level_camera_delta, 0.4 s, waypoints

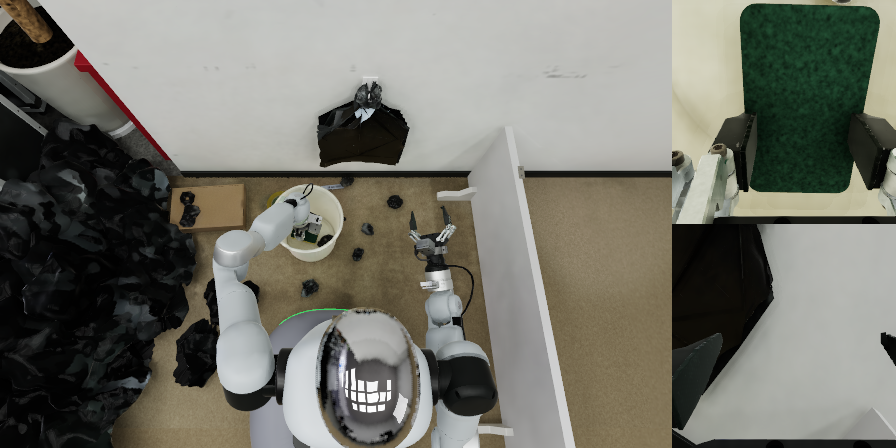R 277 1088 425, -13 -20 97, 79 -61 -2, 100. L -133 1515 481, 1 100 1, -27 2 -96, 54. Camera 1557, 0 95 33, 100 0 0

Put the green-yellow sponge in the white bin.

L499509499500500500528
